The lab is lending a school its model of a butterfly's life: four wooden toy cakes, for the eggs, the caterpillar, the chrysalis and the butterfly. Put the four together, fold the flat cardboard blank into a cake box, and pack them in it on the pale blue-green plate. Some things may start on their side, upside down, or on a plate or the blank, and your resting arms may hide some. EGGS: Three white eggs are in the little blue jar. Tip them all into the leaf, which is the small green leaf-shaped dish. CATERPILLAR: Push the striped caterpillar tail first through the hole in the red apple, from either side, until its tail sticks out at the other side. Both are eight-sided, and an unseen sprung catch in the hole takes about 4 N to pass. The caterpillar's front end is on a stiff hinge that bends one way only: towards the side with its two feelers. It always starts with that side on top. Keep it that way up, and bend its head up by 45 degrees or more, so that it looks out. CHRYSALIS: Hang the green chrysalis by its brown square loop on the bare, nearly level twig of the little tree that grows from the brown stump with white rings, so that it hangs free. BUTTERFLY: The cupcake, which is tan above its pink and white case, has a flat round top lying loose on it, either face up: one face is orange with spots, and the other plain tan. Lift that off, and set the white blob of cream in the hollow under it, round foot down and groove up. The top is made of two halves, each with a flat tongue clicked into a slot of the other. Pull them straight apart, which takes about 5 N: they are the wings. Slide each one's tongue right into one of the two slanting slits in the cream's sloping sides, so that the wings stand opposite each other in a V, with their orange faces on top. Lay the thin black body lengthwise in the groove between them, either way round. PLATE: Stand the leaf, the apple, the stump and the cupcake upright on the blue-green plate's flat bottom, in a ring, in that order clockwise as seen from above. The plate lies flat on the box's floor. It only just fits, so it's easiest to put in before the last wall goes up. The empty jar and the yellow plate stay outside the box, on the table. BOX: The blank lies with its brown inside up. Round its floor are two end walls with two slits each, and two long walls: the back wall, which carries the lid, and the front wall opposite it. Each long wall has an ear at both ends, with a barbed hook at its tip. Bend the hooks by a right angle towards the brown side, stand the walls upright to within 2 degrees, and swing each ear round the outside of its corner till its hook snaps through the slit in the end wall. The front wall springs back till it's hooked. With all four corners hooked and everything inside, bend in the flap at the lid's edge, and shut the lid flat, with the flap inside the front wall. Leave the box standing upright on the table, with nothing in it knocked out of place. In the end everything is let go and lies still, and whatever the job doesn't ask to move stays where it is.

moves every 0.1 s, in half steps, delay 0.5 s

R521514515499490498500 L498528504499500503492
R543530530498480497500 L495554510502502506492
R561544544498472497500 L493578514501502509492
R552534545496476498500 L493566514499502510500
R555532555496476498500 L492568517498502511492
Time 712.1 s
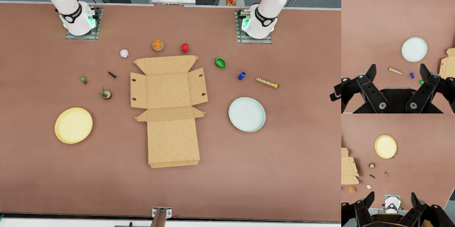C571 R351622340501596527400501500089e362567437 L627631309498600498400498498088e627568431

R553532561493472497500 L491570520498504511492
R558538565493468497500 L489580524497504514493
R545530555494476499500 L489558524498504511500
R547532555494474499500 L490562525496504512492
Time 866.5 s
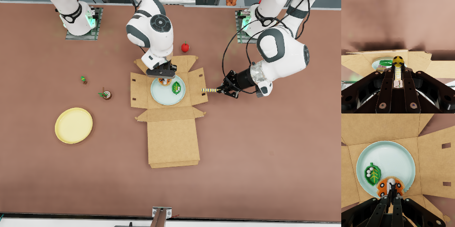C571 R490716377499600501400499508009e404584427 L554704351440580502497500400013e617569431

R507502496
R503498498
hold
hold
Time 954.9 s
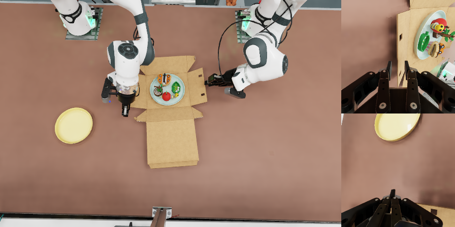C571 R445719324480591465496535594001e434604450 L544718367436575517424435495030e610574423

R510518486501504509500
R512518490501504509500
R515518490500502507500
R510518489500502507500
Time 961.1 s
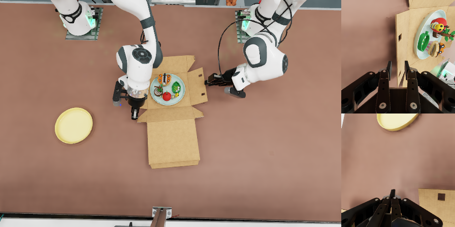C571 R451719321477590464496536593001e435608449 L544718368436575517424436495030e610573423

R485482617529500500500
R483490618532498501500
R481494619532498501500
R488494589523498499500
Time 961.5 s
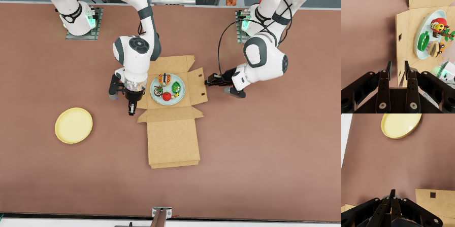C571 R452710329476591467495533594001e433601454 L544718368436575517424436495030e610573423

R488492589523498499500
R487492594526498500500
R484492605529498500500
R492490584522498500500
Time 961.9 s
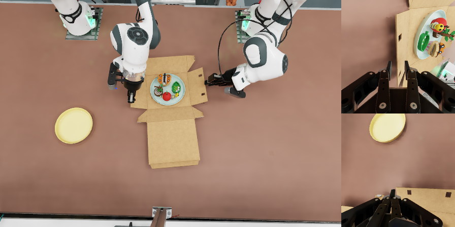C571 R450709344475595479494520598001e429594459 L544718368436575517424436495030e610573423

R491488586523498499500
R491488594525498498500e453452504
R488488603529498500500
R494488583522500498500
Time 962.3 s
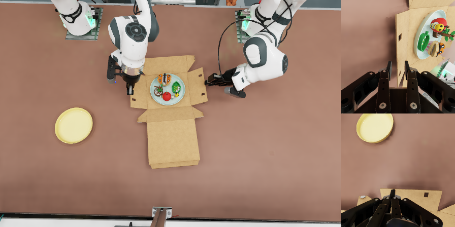C571 R448709354474596489493510599001e426590461 L544718368436575517424436495030e610573423

R496488586522500498500
R493488593525500498500
R490488604529498500500
R495488581522498500500
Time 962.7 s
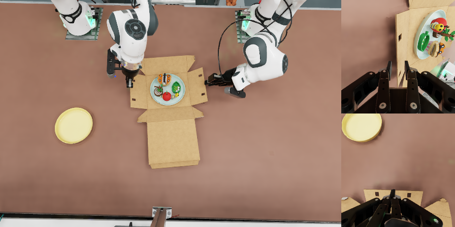C571 R446710366472596499492499600001e422586463 L544718368436575517424436495030e610573423

R494490583521498499500
R492496588523498499500
R490498595525498498500
R488520589522500498500
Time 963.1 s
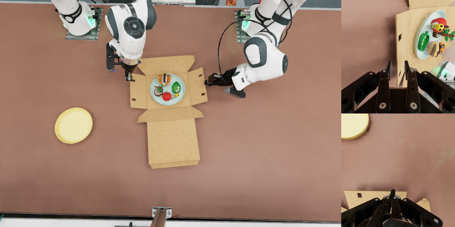C571 R444709379471595511492486599001e418581464 L544718368436575517424436495030e610573423

R488542581518500498500
R490560566512502497500
R496574553508502495500e512512490
R513564532503504493500
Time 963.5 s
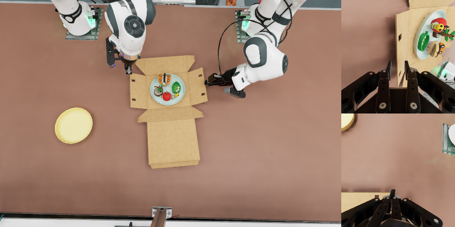C571 R442710389470593519491477597001e416579464 L544718368436575517424436495030e610573423

R528550518503506493500
R543532508501506494500
R550520501500506496500
R552512495500504496500
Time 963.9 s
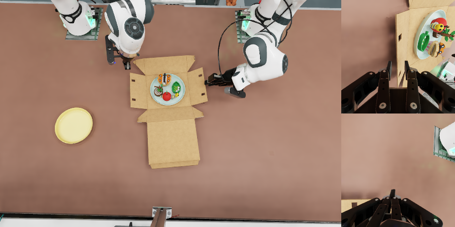C571 R438718400468591525489470595001e415579465 L544718368436575517424436495030e610573423

R549508495500506496500
R543506494501506497500
R540504496502508499500
R538504497502508499500
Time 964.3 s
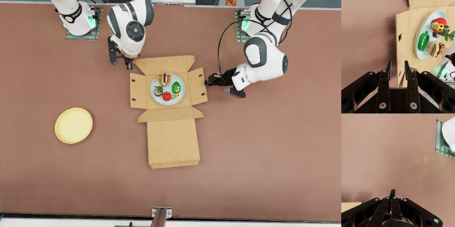C571 R440722403469592526489469595001e416580464 L544718368436575517424436495030e610573423

R538504500502508499500
R534506502500508500500
R530506502500510500500
R524508504503510501500
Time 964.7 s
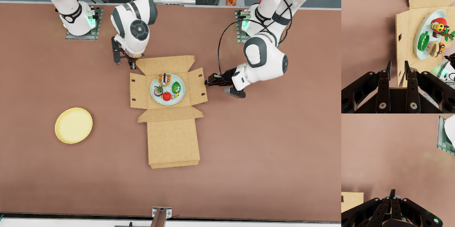C571 R444722402470592525487471595001e418581464 L544718368436575517424436495030e610573423

R521508503503510501500
R521508503503510501500
R520508501503510501500
R517506501501508502500
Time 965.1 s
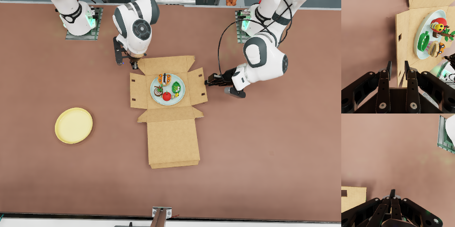C571 R447721402470592524486471595001e418581464 L544718368436575517424436495030e610573423

R511506498
R506504498
hold
R488490496
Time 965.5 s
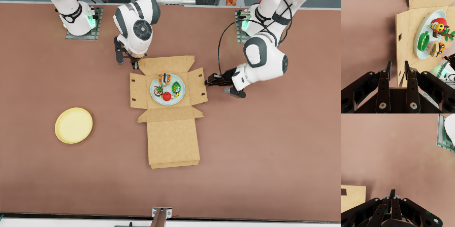C571 R448722402471592526488470595001e419582464 L544718368436575517424436495030e610573423

R474478493
R479448485
R484422479
R489416483501496497500
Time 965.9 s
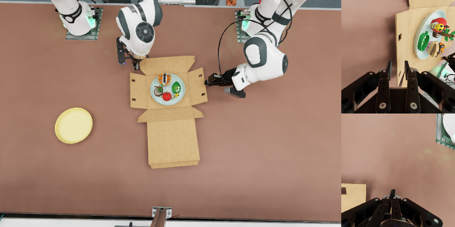C571 R449723402470592526491470595001e421584464 L544718368436575517424436495030e610573423

R494420480501484487514
R493434478502474477500
R486454478502466470506
R480472477503460465495
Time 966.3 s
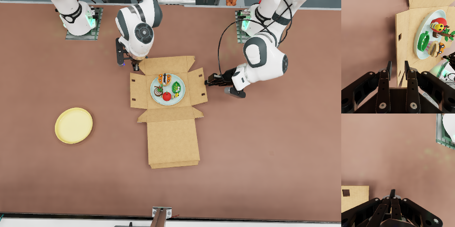C571 R448720399471592527493470595001e420583464 L544718368436575517424436495030e610573423

R474488478501458461495
R474496481501456461500
R478500484500456460506
R484500486499456458500
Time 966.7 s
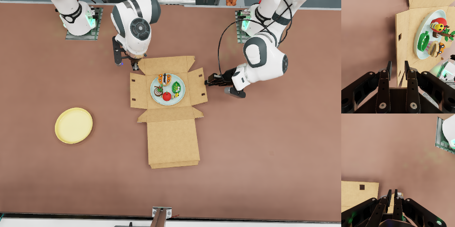C571 R450711394476594525484471594015e415579462 L544718368436575517424436495030e610573423

R492500488496456457506
R496498491495456458500
R497496492492458458506
R499496491492458458500
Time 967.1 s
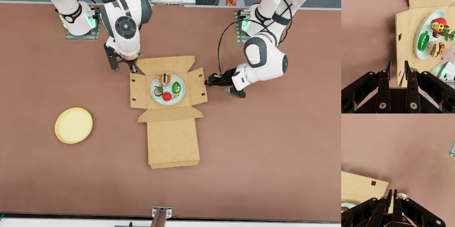C571 R447711386488597520459477588011e408575458 L544718368436575517424436495030e610573423

R496494491490458459506
R495494489488456460500
R494492487487456461505
R494492487484456460500
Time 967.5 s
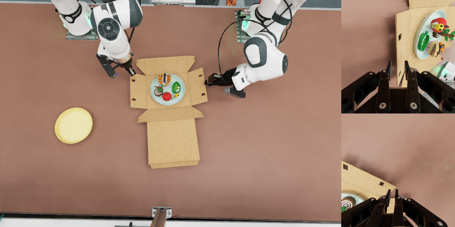C571 R447712382500599517441487580015e403572455 L544718368436575517424436495030e610573423

R494494487482458461500
R493494485481458463500
R491494487480458465500
R490494485480458465500
